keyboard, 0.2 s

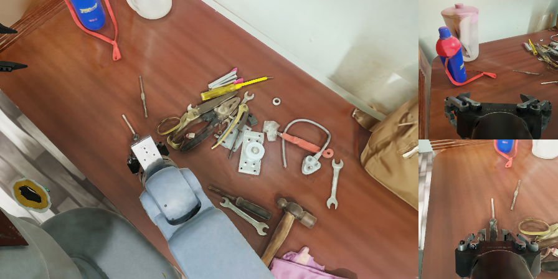R -170 737 297, -37 72 59, 85 0 52, 32. L -439 608 490, 71 61 35, 41 4 -91, 103. Camera 751, 0 92 39, 100 0 0

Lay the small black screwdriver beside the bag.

R> f1 x32
